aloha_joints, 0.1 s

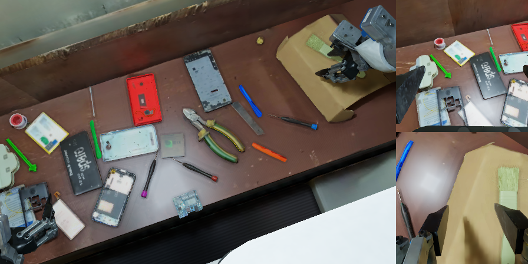R joints -80 8 18 113 57 -39 -13, 376 -331 99, 34 26 -90, 61 -80 0, 52. L joints 119 -72 -71 -135 -24 30 34, 302 325 208, 78 -24 -58, -28 -96 1, 101. Camera 116 59 1029, 22 -8 -97, -35 -94 0
[2.085, -1.260, -1.242, -2.359, -0.422, 0.521, 0.590, 1.00, -1.397, 0.143, 0.315, 1.971, 0.988, -0.678, -0.221, 0.52]

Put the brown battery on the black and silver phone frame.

[2.085, -1.260, -1.242, -2.359, -0.422, 0.521, 0.590, 1.00, -1.182, 0.196, 0.113, 2.012, 0.940, -0.726, -0.213, 0.66]
